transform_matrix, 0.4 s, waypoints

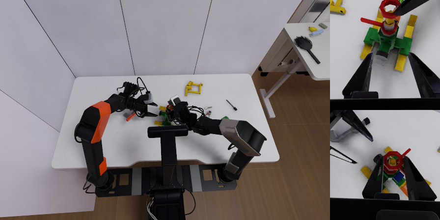R 310 -35 134, 76 40 -52, 46 -89 -1, 31. L 314 41 101, 1 -82 -57, -100 -1 0, 58. Camera -144 24 921, 49 -3 -87, -5 -100 1
right matrix: 0.462 0.461 0.757 0.310 0.233 -0.887 0.398 -0.035 0.856 -0.008 -0.517 0.134; gripper: 0.031
left matrix: 0.009 -1.000 0.011 0.314 -0.572 -0.014 -0.820 0.041 0.820 0.001 -0.572 0.101; gripper: 0.058

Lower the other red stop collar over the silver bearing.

right matrix: 0.441 0.460 0.771 0.310 0.214 -0.888 0.407 -0.034 0.872 -0.014 -0.490 0.121; gripper: 0.001
left matrix: 0.010 -1.000 0.012 0.314 -0.572 -0.016 -0.820 0.041 0.820 0.001 -0.572 0.101; gripper: 0.060
